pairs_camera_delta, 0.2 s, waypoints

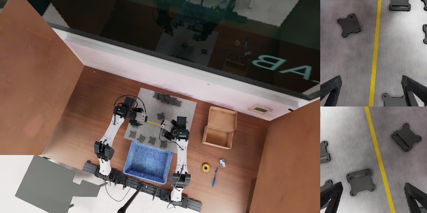R 51 157 1295, -43 -1 90, 50 -84 23, 85. L -122 88 1319, 59 28 75, -19 96 -21, 79. Camera 1475, -1 -27 -96

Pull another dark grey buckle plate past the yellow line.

R: position x=+37 y=-20 z=-27 rotation rx=+2.4 ry=+5.7 rz=+24.6 grip=+1 | L: position x=+68 y=-14 z=+4 rotation rx=-4.0 ry=-4.0 rz=-12.6 grip=+1
